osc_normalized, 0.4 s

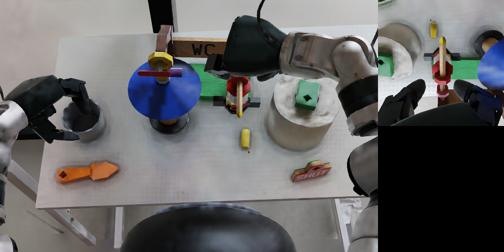R 391 -61 178, 26 -1 -97, 5 100 1, 42, tips -15 60 132, -16 110 130, -50 44 61. L 330 217 120, -23 -66 -71, 94 -33 1, 37, tips 28 63 122, 32 107 128, 53 42 46. Camera -8 5 766, 46 3 -89, 1 -100 -3

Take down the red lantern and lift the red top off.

[0.013, -0.001, -0.051, 0.000, 0.000, 0.000, -0.02, 0.000, 0.000, 0.000, 0.000, 0.000, 0.000, 0.000, 0.000, 0.000, 0.000, 0.000, 0.000, 0.000, 0.000, 0.000, 0.10, 0.000, 0.000, 0.000, 0.000, 0.000, 0.000, 0.000, 0.000, 0.000]
